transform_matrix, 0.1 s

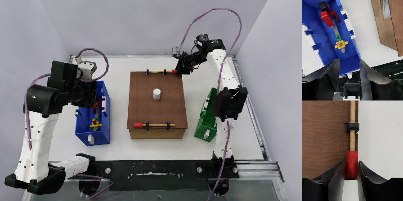R 455 -125 213, 10 79 -61, 99 0 17, 18. L 211 249 330, 61 -17 -78, -26 -96 0, 35. Camera -162 15 944, 51 -1 -86, -1 -100 0
right matrix: -0.134 0.986 0.103 0.455 0.617 0.002 0.787 -0.125 0.775 0.169 -0.609 0.213; gripper: 0.018
left matrix: 0.750 -0.263 0.607 0.211 -0.203 -0.965 -0.166 0.249 0.629 0.002 -0.777 0.330; gripper: 0.035

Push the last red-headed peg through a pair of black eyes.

right matrix: -0.133 0.986 0.099 0.456 0.599 0.000 0.801 -0.110 0.790 0.166 -0.591 0.213; gripper: 0.000
left matrix: 0.750 -0.264 0.606 0.211 -0.204 -0.965 -0.167 0.249 0.629 0.002 -0.778 0.330; gripper: 0.036
